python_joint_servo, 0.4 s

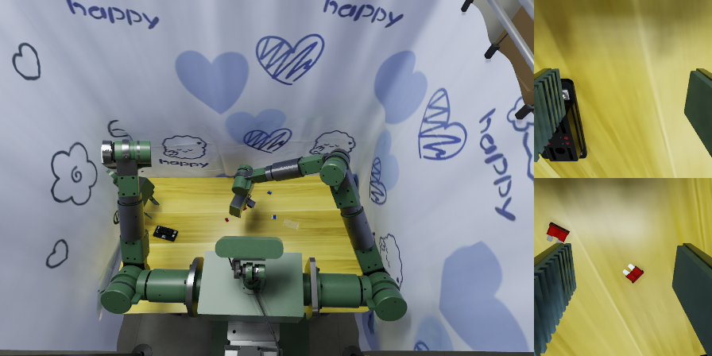R joints -131 -113 157 -87 -28 -54 10, 352 83 110, -8 13 -99, -94 31 11, 51. L joints -52 95 -68 118 -42 41 -25, 360 476 67, -4 -17 -99, 97 -25 0, 61. Camera -158 -47 1252, 50 2 -86, 3 -100 -1
right.servo_j([-2.292, -1.980, 2.746, -1.519, -0.493, -0.939, 0.175])
right.gripper.move(0.051)
left.servo_j([-0.901, 1.660, -1.184, 2.052, -0.730, 0.711, -0.428])
left.gripper.move(0.061)

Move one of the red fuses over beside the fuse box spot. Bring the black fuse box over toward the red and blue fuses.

right.servo_j([-2.444, -2.015, 2.779, -1.431, -0.622, -0.934, -0.200])
right.gripper.move(0.050)
